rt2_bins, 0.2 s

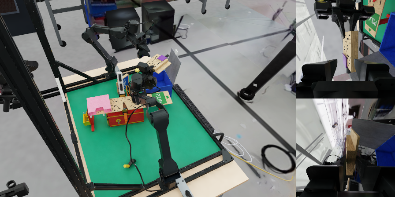R 161 79 295, 84 52 16, 19 -1 -98, 20. L 182 182 331, 26 -94 -20, 13 24 -96, 37. Camera -272 -810 1052, 29 64 -71, 91 -41 0

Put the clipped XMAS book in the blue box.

0 130 129 131 162 138 124 255 128 128 128 128 128 129 140
